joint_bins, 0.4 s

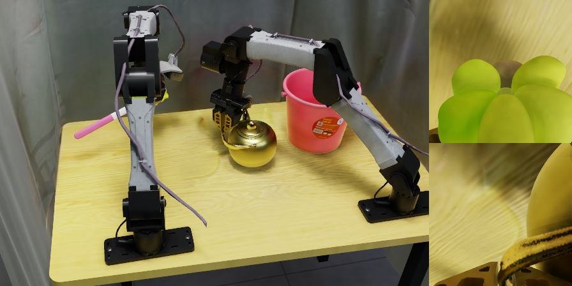R joints 46 139 135 -83 -16 88, 297 71 93, -18 24 -96, -66 -75 -6, 7. L joints -8 124 119 -83 -2 62, 424 260 131, 4 3 -100, -93 -36 -5, 43. Camera -731 306 852, 78 -16 -61, -20 -98 0

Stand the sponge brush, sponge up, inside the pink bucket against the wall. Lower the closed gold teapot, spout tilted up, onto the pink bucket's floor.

130 117 133 125 131 129 0 129 112 122 142 147 114 0
